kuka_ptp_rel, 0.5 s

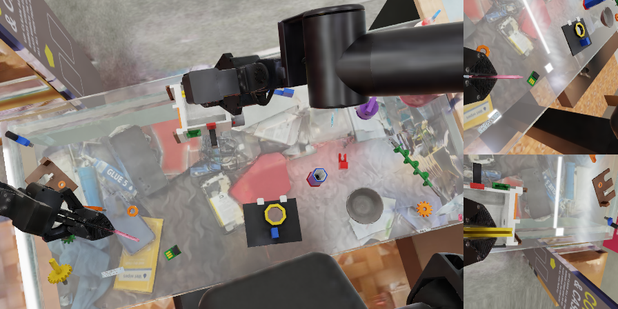R joints 45 -151 -44 -117 -86 21 7, 461 9 143, 30 48 -82, 95 -6 31, 12. L joints -58 85 -75 -108 30 -23 -80, 261 248 73, -37 -59 -72, -82 57 -5, 2. Camera 167 23 961, 20 -5 -98, -24 -97 0

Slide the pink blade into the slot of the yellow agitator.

R: GRIP(0.0)
L: PTP_REL {A1 -3.45, A2 -2.25, A3 2.72, A4 -2.92, A5 1.76, A6 10.93, A7 7.28}
L: GRIP(0.0)
